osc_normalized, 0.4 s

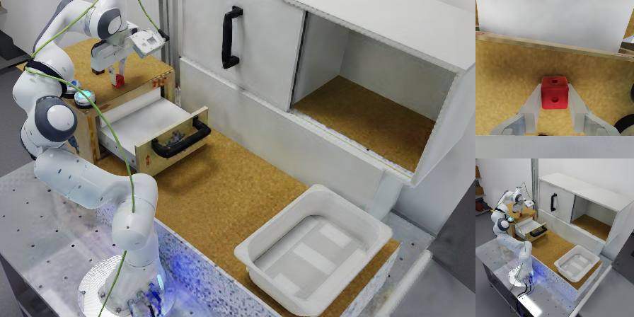R 453 -302 246, 7 0 -100, -14 99 -1, 33. Camera -811 564 1182, 48 -59 -65, -75 -66 6

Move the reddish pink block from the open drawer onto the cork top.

[0.000, -0.003, -0.002, 0.005, 0.000, -0.003, 1.00]
